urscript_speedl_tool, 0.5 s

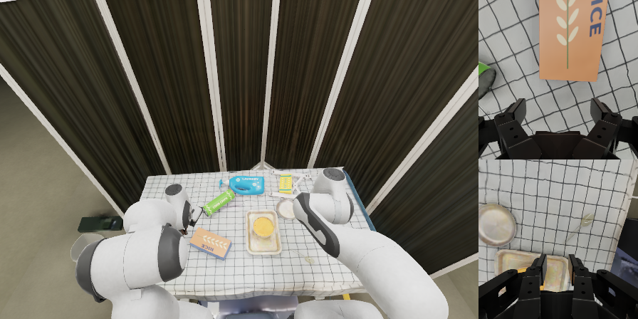R 290 863 449, -3 100 1, 14 2 -99, 28. L -279 1020 509, 1 100 2, -37 2 -93, 77. Camera 1127, -2 72 69, 100 2 0

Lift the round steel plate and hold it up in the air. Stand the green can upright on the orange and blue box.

speedl(in_tool([0.035, -0.076, 0.091, 0.03, -0.02, -0.44]), a=5) # right
rq_move(172) # right
speedl(in_tool([0.032, -0.112, 0.000, 0.01, 0.00, -0.51]), a=5) # left
rq_move(0) # left
